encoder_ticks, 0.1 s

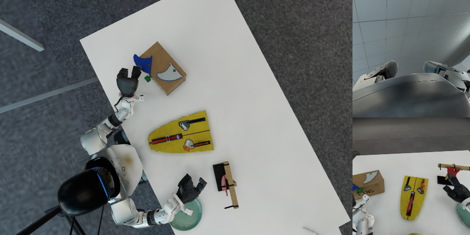R joints 13 -32 -17 -29 102 36 -31, 284 -166 202, 51 47 72, 85 -18 -49, 39, tips -24 58 122, -25 111 123, -53 48 55. L joints 11 10 13 -20 86 38 26, 250 358 149, 73 52 -44, 39 21 90, 28, tips 25 63 121, 28 107 118, 58 47 55. Camera 298 64 1049, 2 4 -100, 92 -40 0
2194,1687,1856,1714,3212,2455,1691,39,-24,58,122,-25,111,123,-53,48,55,2178,2157,2194,1824,3028,2483,2346,28,25,63,121,28,107,118,58,47,55

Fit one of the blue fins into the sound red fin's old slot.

2194,1687,1856,1714,3212,2455,1691,36,-25,57,123,-25,111,123,-53,48,55,2190,2117,2194,1864,3000,2487,2448,34,25,63,121,28,106,118,58,47,55
